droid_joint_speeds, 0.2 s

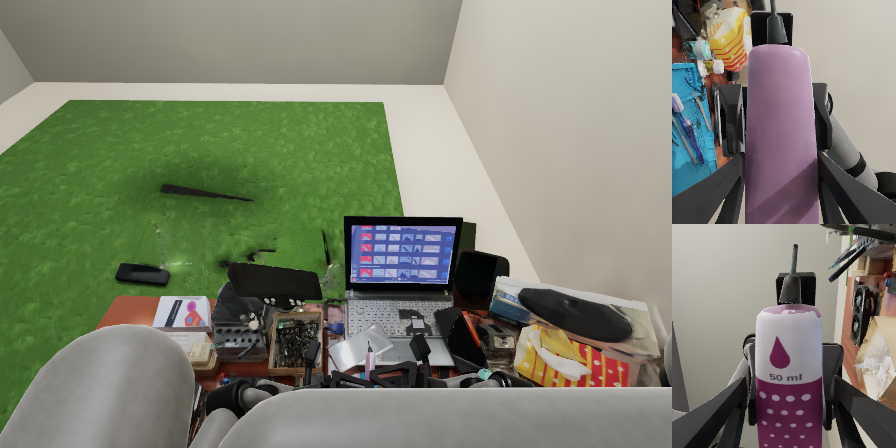R joints 24 24 -6 -89 38 55 -74, 293 -14 196, 18 98 10, 1 9 -100, 53. L joints 31 24 -5 -99 39 58 -65, 274 1 196, 17 -99 0, -1 0 100, 45. Torso joints 433. Base. Camera 64 60 864, 70 0 -72, 0 -100 0

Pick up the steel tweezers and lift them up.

[0.01, 0.20, 0.09, -0.07, 0.00, 0.00, -0.01, 0.41, 0.00, 0.17, 0.00, -0.22, -0.08, -0.01, 0.00, 0.63, 0.000, 0.000, 0.000, 0.00]
